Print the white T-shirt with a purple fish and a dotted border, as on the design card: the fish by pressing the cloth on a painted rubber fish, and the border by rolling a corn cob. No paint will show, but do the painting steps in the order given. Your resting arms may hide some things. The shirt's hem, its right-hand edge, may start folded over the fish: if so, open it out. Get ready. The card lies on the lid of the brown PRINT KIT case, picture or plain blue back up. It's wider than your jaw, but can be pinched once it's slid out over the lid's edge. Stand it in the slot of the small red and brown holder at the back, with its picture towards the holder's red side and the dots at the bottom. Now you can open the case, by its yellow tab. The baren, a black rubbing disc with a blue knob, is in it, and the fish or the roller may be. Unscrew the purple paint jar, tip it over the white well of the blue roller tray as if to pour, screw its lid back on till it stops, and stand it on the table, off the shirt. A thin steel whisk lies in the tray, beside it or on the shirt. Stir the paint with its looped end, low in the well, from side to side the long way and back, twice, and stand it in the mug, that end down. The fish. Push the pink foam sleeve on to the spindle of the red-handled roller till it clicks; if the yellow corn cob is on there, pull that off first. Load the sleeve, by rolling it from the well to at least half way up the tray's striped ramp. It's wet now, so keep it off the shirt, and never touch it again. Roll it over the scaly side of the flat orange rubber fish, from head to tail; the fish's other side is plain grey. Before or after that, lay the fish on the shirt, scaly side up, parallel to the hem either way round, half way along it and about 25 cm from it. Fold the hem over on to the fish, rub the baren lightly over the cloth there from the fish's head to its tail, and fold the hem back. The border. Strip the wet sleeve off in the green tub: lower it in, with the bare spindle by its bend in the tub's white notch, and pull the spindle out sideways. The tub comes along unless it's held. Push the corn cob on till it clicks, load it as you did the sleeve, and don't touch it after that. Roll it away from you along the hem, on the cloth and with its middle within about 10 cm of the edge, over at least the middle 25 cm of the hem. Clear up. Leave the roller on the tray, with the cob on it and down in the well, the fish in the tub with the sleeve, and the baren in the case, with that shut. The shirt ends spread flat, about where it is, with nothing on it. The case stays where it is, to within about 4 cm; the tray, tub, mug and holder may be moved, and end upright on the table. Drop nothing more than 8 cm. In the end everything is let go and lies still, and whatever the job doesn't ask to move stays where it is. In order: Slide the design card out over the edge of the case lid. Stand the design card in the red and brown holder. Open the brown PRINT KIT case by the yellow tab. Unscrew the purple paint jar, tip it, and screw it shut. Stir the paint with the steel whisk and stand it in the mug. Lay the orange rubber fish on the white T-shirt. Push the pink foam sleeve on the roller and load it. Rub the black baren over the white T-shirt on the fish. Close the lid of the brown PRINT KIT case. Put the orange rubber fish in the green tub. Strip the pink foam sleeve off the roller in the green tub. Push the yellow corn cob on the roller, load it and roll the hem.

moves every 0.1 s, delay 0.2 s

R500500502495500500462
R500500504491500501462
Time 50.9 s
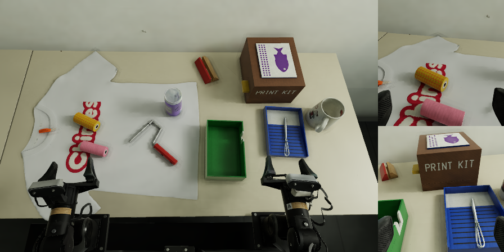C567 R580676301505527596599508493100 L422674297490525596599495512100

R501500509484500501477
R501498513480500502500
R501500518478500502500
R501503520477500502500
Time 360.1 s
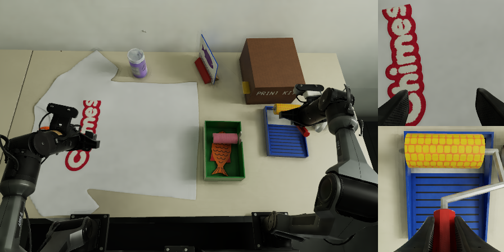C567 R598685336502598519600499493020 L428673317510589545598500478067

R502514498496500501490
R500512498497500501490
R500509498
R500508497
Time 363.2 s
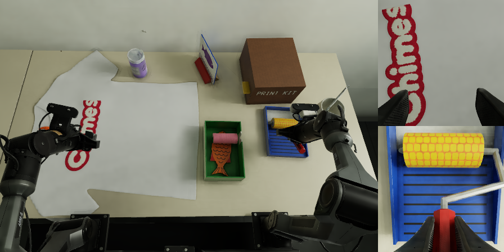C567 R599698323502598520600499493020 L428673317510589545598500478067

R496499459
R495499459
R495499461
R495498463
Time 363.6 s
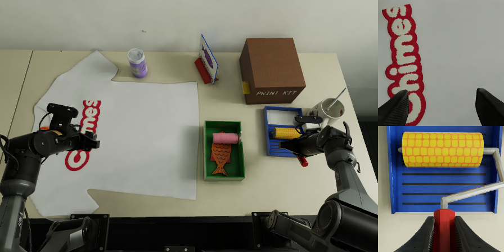C567 R599697312503598521600499493020 L428673317510589545598500478067

R496500475
R496501485
R495488492
R494475493
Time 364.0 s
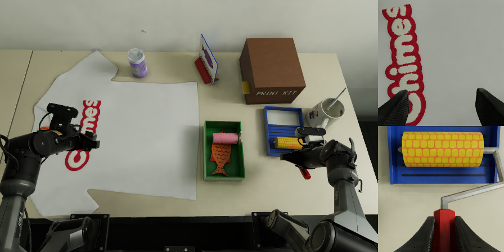C567 R599696305503598521600499493020 L428673317510589545598500478067

R486463493501501499490
R478456496506503497490
R470462495510502496490
R465470492512500498490
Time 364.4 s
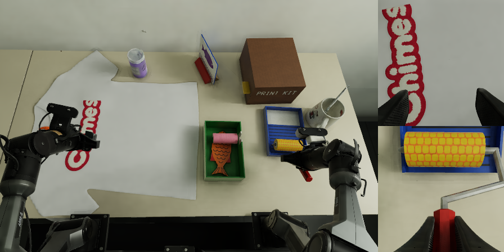C567 R594688303502598520600500493020 L428673317510589545598500478067

R463477490513497499490
R474487491508498499490
R473491490507495500490
R469491490507491501490
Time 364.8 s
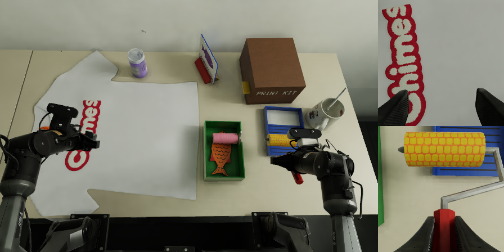C567 R583680300502595532600499496020 L428673317510589545598500478067

R467491490507489502490
R465492489505490504490
R463493488503491505490
R460493488502491505490
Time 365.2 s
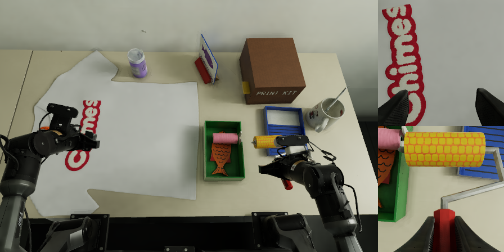C567 R570677296494592538600502510020 L428673317510589545598500478067

R474495492502495503490
R475495493501495503490
R471495492499494502490
R462494490498492502490
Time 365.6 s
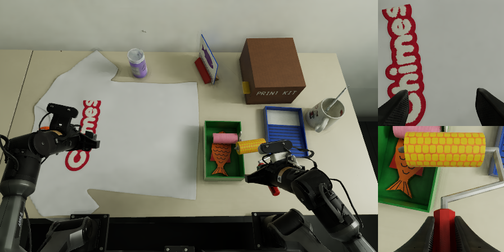C567 R561677293488592537598506517020 L428673317510589545598500478067

R472493494499495502490
R471494495499497501490
R467495494498497499490
R460494492498496498490
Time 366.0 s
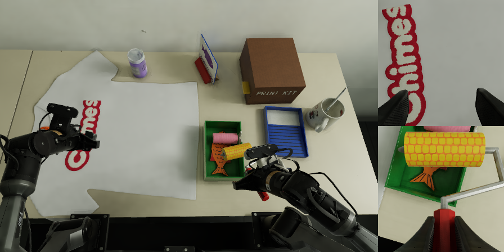C567 R550677289483593532596509525020 L428673317510589545598500478067

R471494495
R471495495500501499490
R467498494500503498490
R459497492500505498490
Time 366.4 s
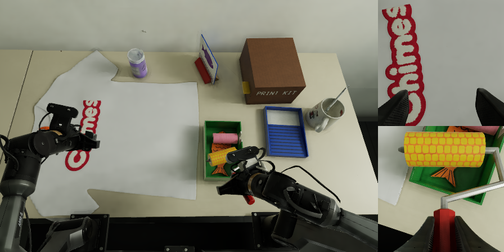C567 R540677285485595528596507529020 L428673317510589545598500478067

R470497495501504499490
R470499495502506499490
R467500494503507499490
R460501492503509498490
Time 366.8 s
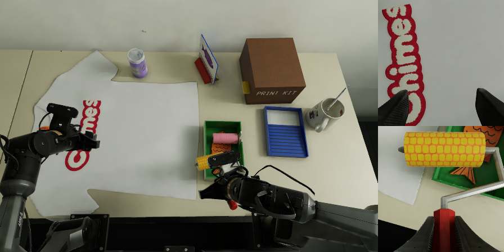C567 R527678282489596527597505524020 L428673317510589545598500478067

R471500495503507499490
R471503495503507499490
R468506494504507499490
R462509492505509498490
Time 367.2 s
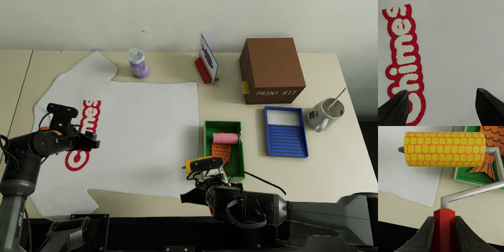C567 R518680279492596529599503517020 L428673317510589545598500478067

R472505495504507499490
R472508496505508500490
R473510496506510501490
R471512495506511501490
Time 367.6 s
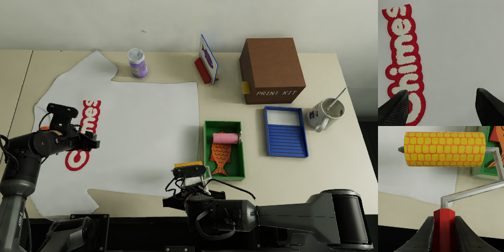C567 R508684276497595531600501509020 L428673317510589545598500478067

R474510495505510502490
R481510498505507501490
R487509500504504501490
R491509501504502501490
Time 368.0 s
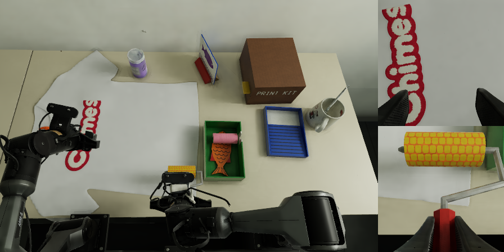C567 R500689273501594535600500498020 L428673317510589545598500478067

R492507501503501501490
R493505501503501501490
R494505501503501500490
R494504501503501500490
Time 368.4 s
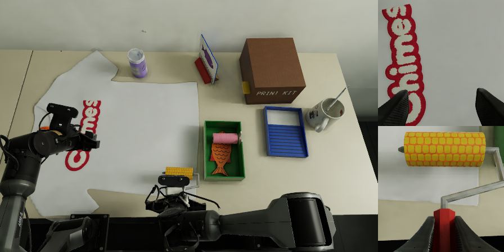C567 R498693273502593536600500495020 L428673317510589545598500478067

R494504501503501500490
R494502501503501501490
R495499502
R496497502
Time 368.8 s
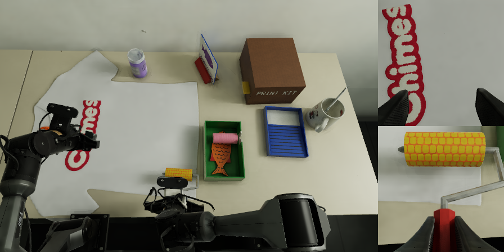C567 R497696273504593537600499493020 L428673317510589545598500478067

R497496502
R497496502
R497496502
R498496502
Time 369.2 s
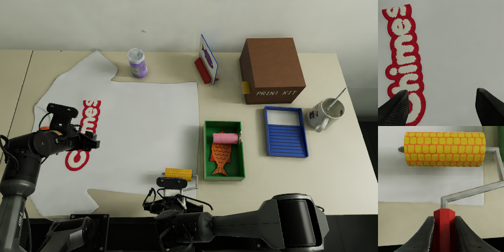C567 R497696273503593537600500493020 L428673317510589545598500478067

R499497501
hold
hold
hold
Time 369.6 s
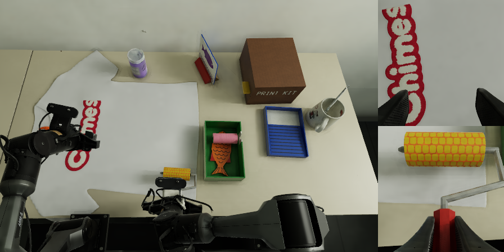C567 R496695273502592539600501494020 L428673317510589545598500478067

hold
hold
hold
hold
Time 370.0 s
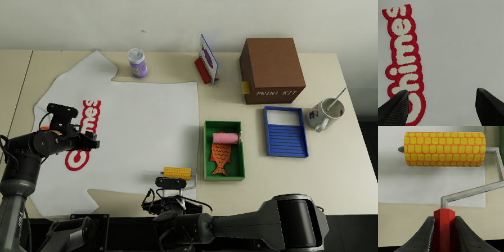C567 R496695273502592539600500493020 L428673317510589545598500478067

hold
R497506501497500500490
R494511502495501500490
R493515501494501501490
R494517500494501501490
R496516499496501501490
R498515499497501501490
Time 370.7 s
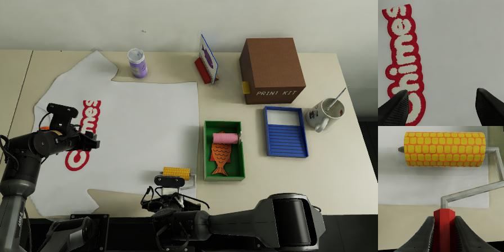C567 R495699274503593536600500492020 L428673317510589545598500478067

R500512498
R501509499
R502506499
R503505499
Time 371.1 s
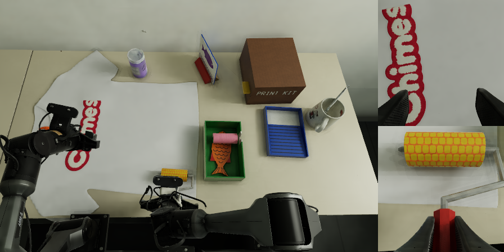C567 R494701274502594535600501493020 L428673317510589545598500478067

R504505511
R505505523
R505505535
R505504541
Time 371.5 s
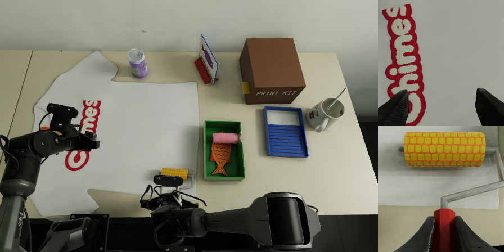C567 R494701277502594534600501491020 L428673317510589545598500478067

R504503530
R503503531
R503504534
R502503528
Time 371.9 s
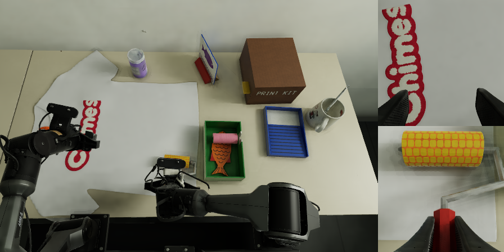C567 R496702288503594534600500491020 L428673317510589545598500478067

R501504531
R501504534
R500504528
R501504531500499500490
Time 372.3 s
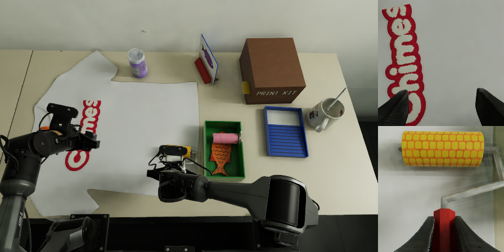C567 R497702299503594534600500490020 L428673317510589545598500478067

R501504534
R501504528
R502504531
R502504535
